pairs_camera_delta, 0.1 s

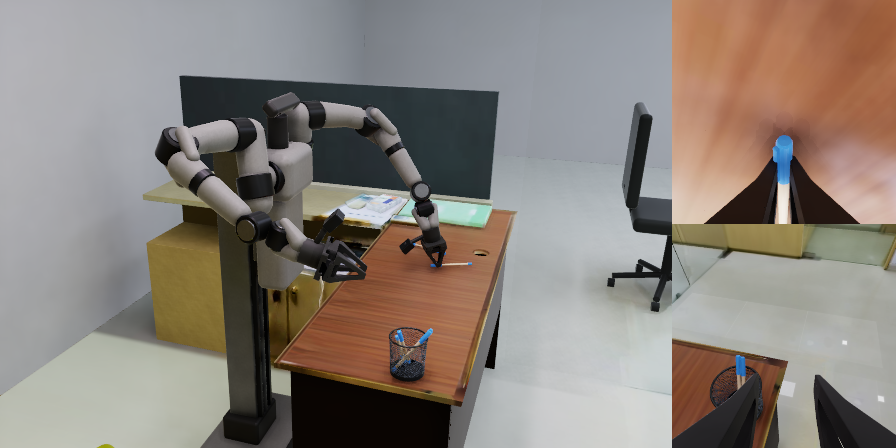R 53 100 1354, 94 34 1, -12 34 -93, 35. L 337 130 2106, 25 90 36, -11 -34 93, 7. Base. Camera 857, 0 -94 -34

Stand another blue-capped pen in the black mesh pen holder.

R: position x=+0 y=+0 z=+0 grip=-1 | L: position x=+0 y=+0 z=+0 rotation rx=+0.0 ry=-0.1 rz=+0.0 grip=-7 | base forward=+0 left=+0 turn_left=+0.0
